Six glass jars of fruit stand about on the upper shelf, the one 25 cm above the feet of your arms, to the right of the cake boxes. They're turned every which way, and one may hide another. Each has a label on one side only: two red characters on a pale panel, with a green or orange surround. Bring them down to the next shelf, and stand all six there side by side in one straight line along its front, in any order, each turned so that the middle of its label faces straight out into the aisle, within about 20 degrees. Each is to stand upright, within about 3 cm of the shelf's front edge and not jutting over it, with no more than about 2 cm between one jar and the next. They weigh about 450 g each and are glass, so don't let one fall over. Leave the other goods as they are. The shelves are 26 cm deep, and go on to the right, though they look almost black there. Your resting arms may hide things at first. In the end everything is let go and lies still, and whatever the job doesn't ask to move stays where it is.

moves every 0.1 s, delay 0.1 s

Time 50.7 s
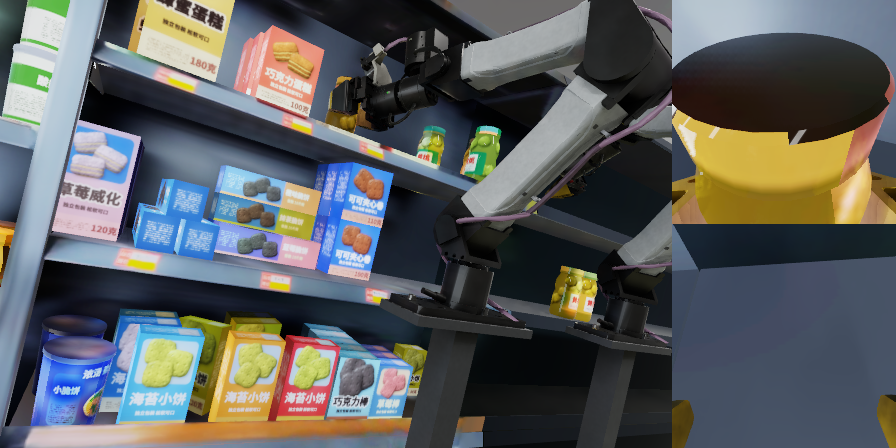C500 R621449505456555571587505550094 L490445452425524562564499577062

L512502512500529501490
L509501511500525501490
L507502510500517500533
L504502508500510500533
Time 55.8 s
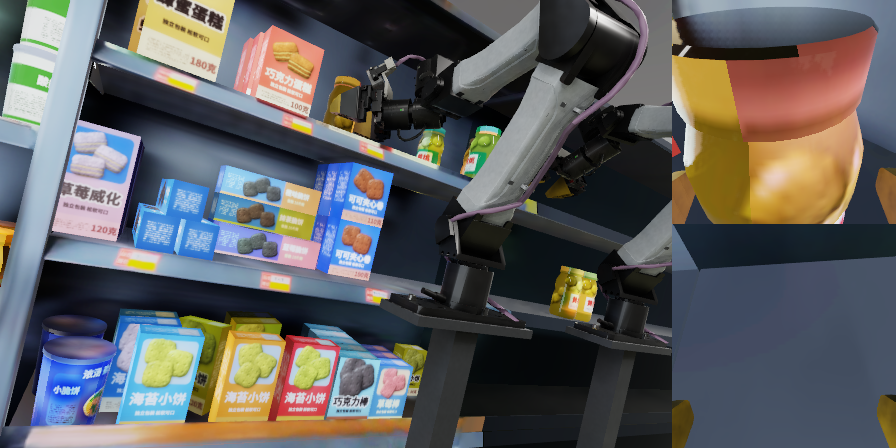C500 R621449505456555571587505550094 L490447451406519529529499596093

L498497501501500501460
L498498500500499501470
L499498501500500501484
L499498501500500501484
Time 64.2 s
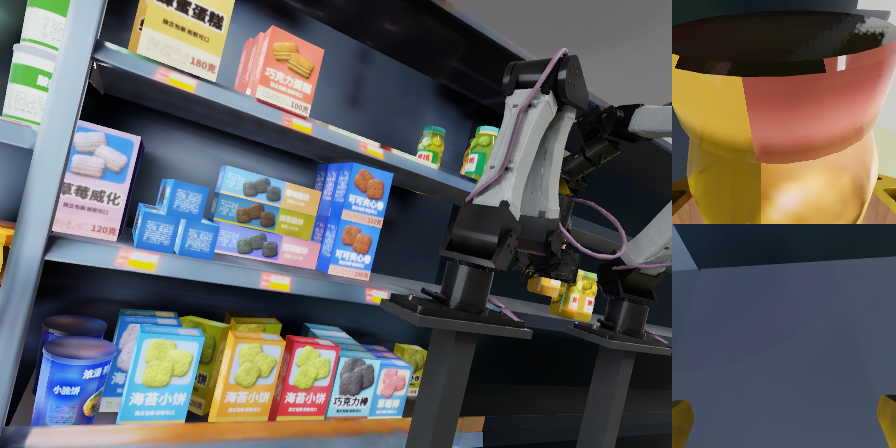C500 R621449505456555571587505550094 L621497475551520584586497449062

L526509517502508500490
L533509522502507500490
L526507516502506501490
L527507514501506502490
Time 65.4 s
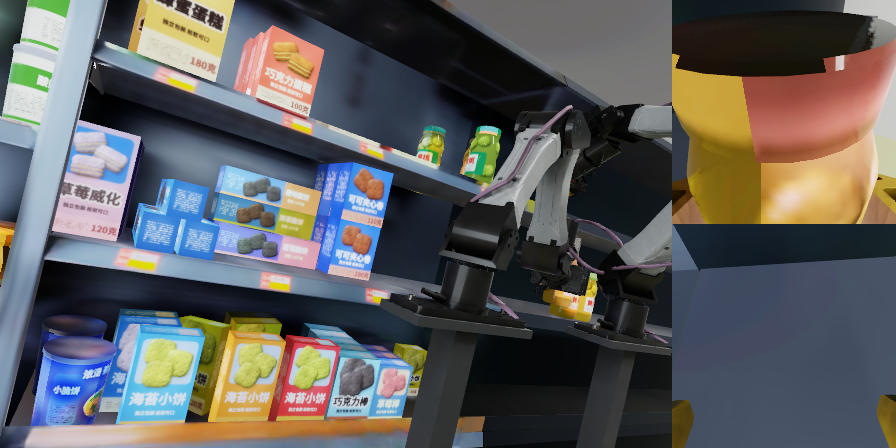C500 R621449505456555571587505550094 L643501500557516580582497443062

L506508518499505503490
L507508513499505503490
L508507505500506502490
L508508502500505503490
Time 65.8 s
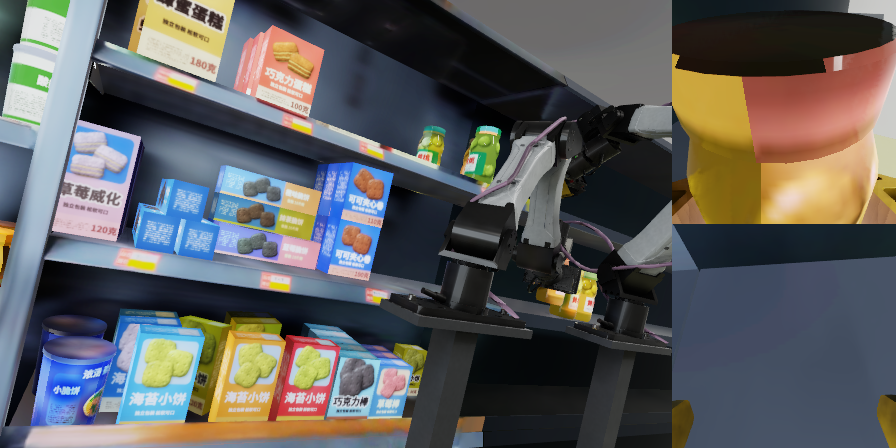C500 R621449505456555571587505550094 L644502508557517580582497443062

L507508502500504503490
L507508504500503503490
L505507505500503502490
L504507505500502502490
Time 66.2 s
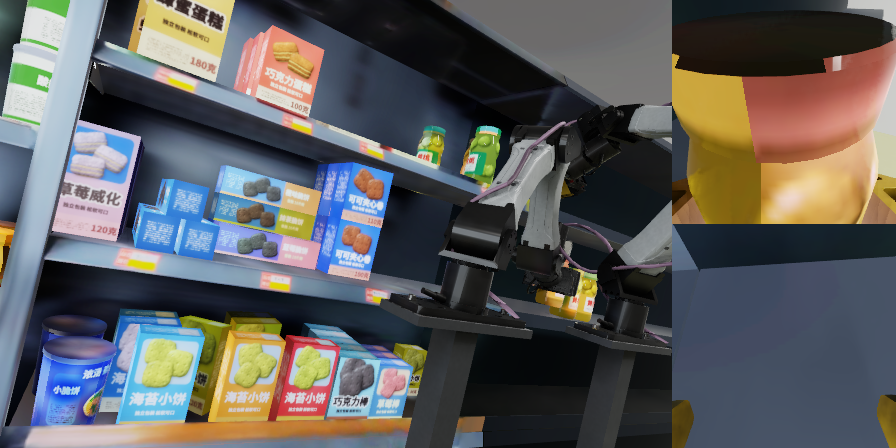C500 R621449505456555571587505550094 L645503510557519580582497442062

L504507505
L504507503500502502490
L504505501500503502490
L504504499500503502490
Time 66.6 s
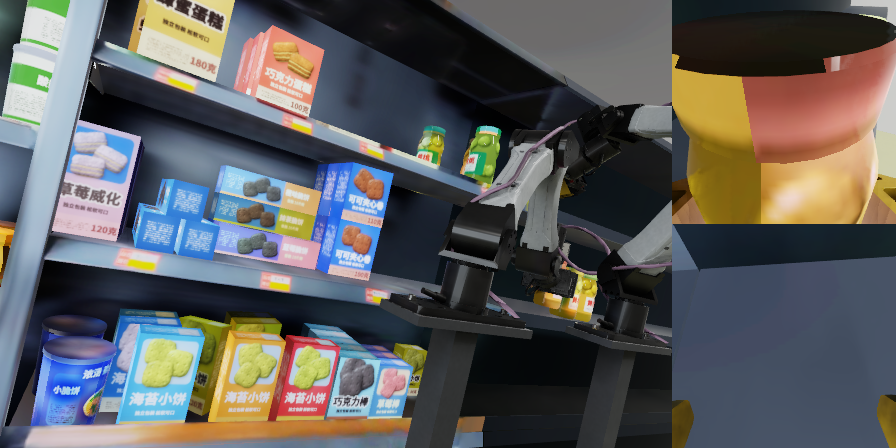C500 R621449505456555571587505550094 L645505512556520580582497443062

L504502498501503501490
L504501498501503501490
L504501497501503501490
L504501497501503501490
L504501498501503501490
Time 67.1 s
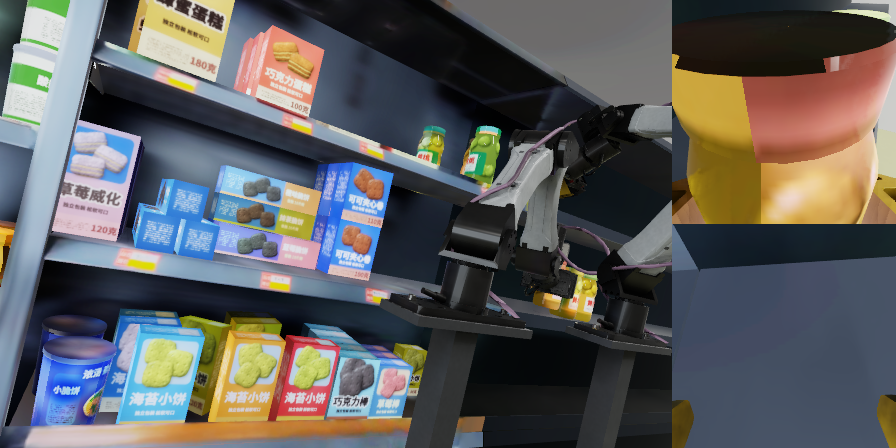C500 R621449505456555571587505550094 L645505512556520580582498443062

L503501498
L502500498
L501499499
hold
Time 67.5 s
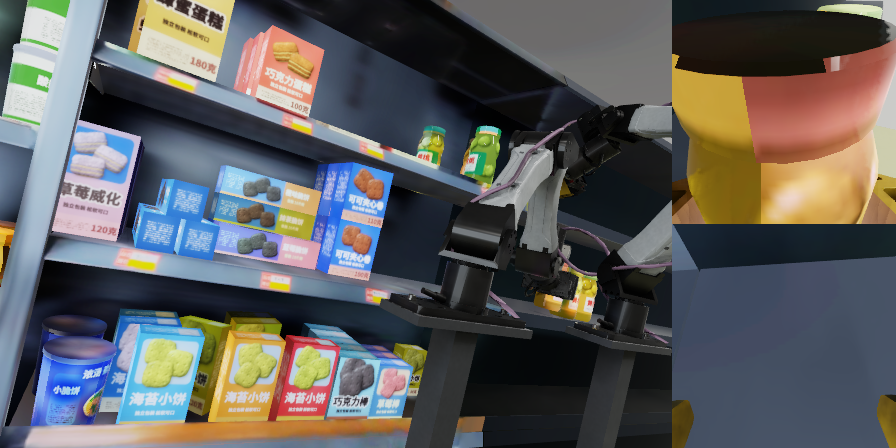C500 R621449505456555571587505550094 L646506512558521579581499441062

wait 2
L500504500
L500510500
L500513501
L501514501
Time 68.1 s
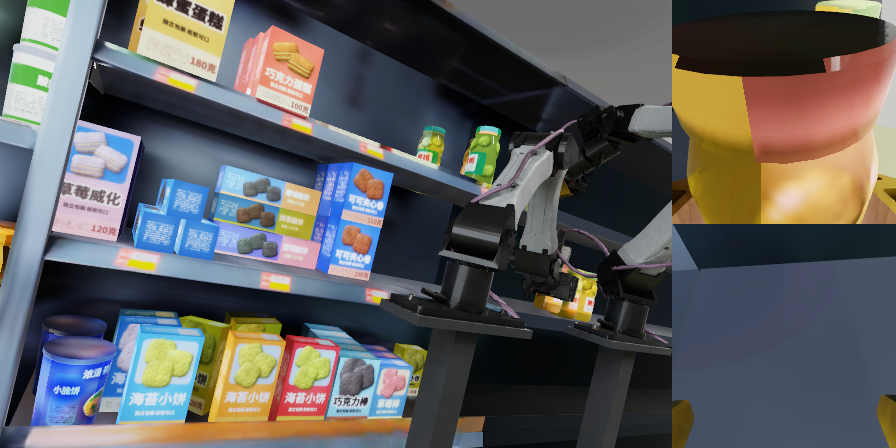C500 R621449505456555571587505550094 L646508511558521579581499441062

L499521498497500502490
L496534495492499506490
L495535494491499506490
L493546491488499509514
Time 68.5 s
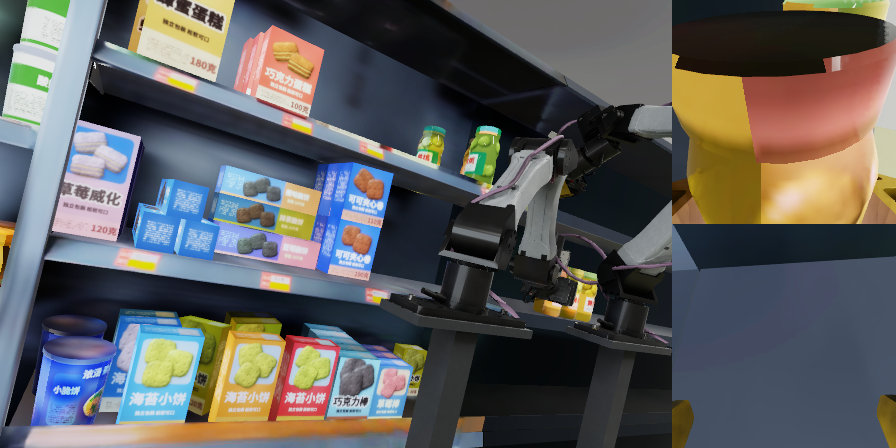C500 R621449505456555571587505550094 L646509512558520579580499441062

L490557488484499512513
L490555488484499512511
L490555487485499512500
L484551480485499511500
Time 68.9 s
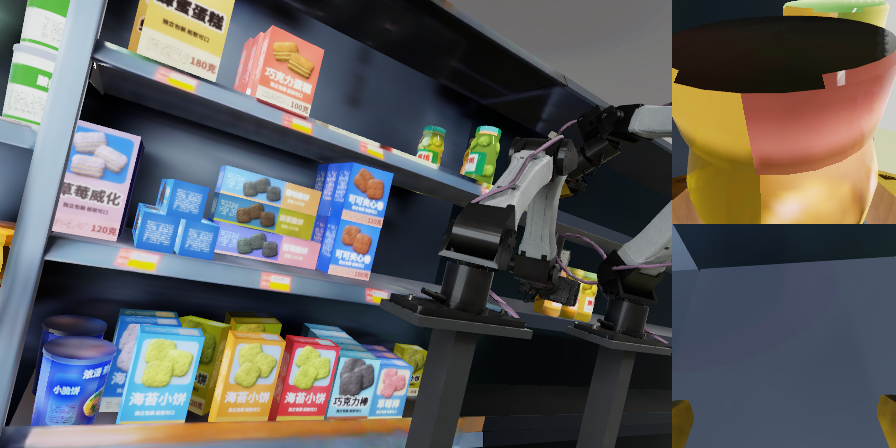C500 R621449505456555571587505550094 L646509512558519579580499441073

L479547473485499511500
L473544464486500511500
L471532462488500509500
L470518460490501507521
L469513458491502507521
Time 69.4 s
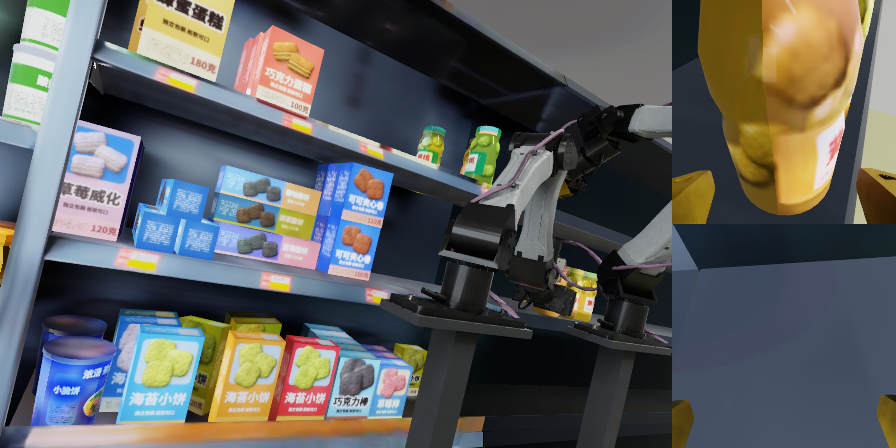C500 R621449505456555571587505550094 L640515504558526577580499441078

L469517458491502508511
L467522458490502509500
L465528456488503510500
L462530454487504511500
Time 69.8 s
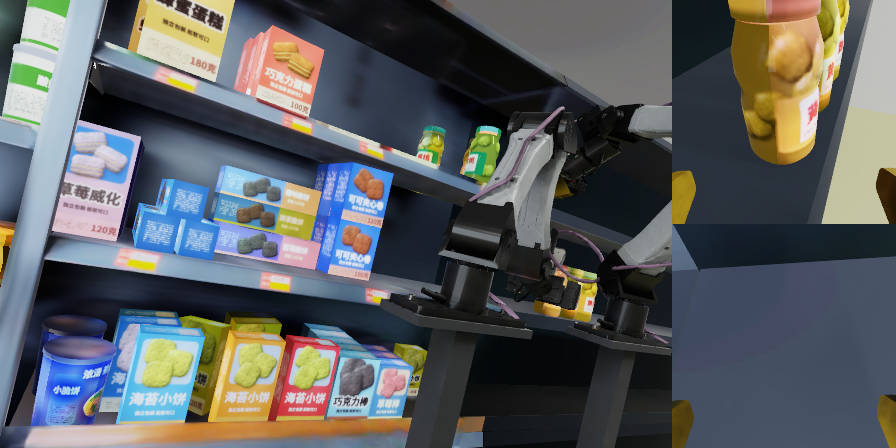C500 R621449505456555571587505550094 L633511494559526576579500439093

L469529462488503510500
L470528461487504511500
L469529457486504511500
L463532450484505512500
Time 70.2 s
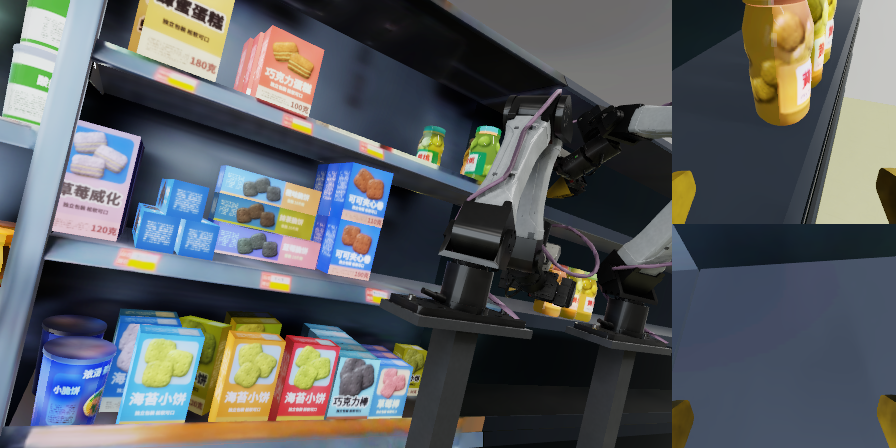C500 R621449505456555571587505550094 L625510486561529574577501437093

L468533457484504512500
L468535456483504512500
L467537452481505513500
L461539445478505515500
